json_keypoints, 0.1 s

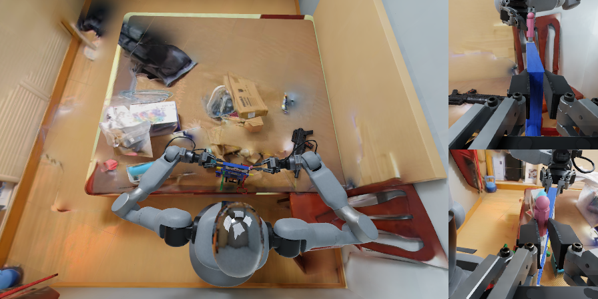R 314 -99 461, -14 96 -24, 99 15 4, 13. L 331 53 427, -12 -99 0, -99 12 -2, 16. Camera 68 44 1454, 32 2 -95, 8 -100 1
{"right": {"points": [330.4, -214.0, 490.6, 297.5, -101.3, 460.7, 330.5, -96.2, 462.2]}, "left": {"points": [345.8, 171.8, 427.2, 313.5, 54.8, 427.0, 349.3, 50.5, 427.7]}}

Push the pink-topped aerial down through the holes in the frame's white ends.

{"right": {"points": [330.8, -214.8, 482.9, 304.6, -101.1, 452.9, 324.3, -98.1, 453.7]}, "left": {"points": [345.8, 171.9, 427.3, 321.5, 54.0, 427.2, 341.4, 51.5, 427.5]}}
